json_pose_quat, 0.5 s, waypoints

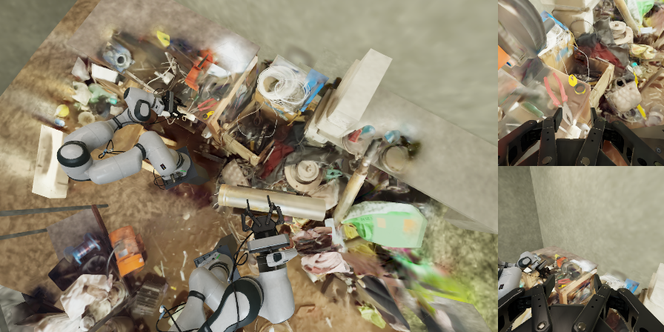R 367 -54 674, 22 94 -25, 97 -22 0, 70. L 183 650 130, 60 -21 -77, -45 -89 -11, 54. Camera 346 -29 1394, 6 13 -99, 91 -41 0
{"right": {"position": [0.367, -0.054, 0.674], "rotation": [0.382, -0.617, -0.492, -0.481], "gripper": 0.070}, "left": {"position": [0.183, 0.650, 0.130], "rotation": [0.027, 0.912, -0.234, 0.336], "gripper": 0.054}}

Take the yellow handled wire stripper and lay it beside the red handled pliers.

{"right": {"rotation": [0.379, -0.619, -0.494, -0.478]}, "left": {"position": [0.186, 0.647, 0.134], "rotation": [0.037, 0.906, -0.243, 0.344]}}
